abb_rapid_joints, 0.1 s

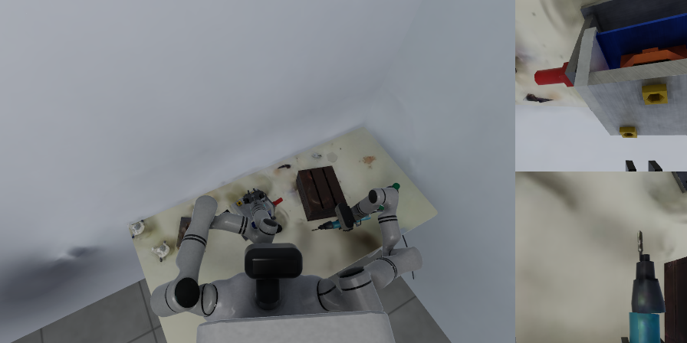R joints 25 80 -86 -76 63 96 260, 342 -355 97, 10 17 -98, 96 23 14, 30. L joints -88 -106 150 89 152 97 235, 457 28 195, 79 13 -60, -26 95 -14, 20. Camera -146 48 1287, 54 -4 -84, -4 -100 2
T_ROB_R: MoveAbsJ [25.2,79.9,-86.3,-75.9,63.0,95.9,260.4], vmax, fine, tool0;
T_ROB_R: g_MoveTo 30.0;
T_ROB_L: MoveAbsJ [-88.1,-105.7,150.5,88.6,151.5,97.3,234.7], vmax, fine, tool0;
T_ROB_L: g_MoveTo 19.8;

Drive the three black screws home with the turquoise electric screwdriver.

T_ROB_R: MoveAbsJ [21.6,79.1,-84.3,-87.8,64.4,95.4,259.1], vmax, fine, tool0;
T_ROB_R: g_MoveTo 0.0;
T_ROB_L: MoveAbsJ [-87.2,-105.1,146.2,89.0,149.3,99.4,231.5], vmax, fine, tool0;
T_ROB_L: g_MoveTo 20.0;
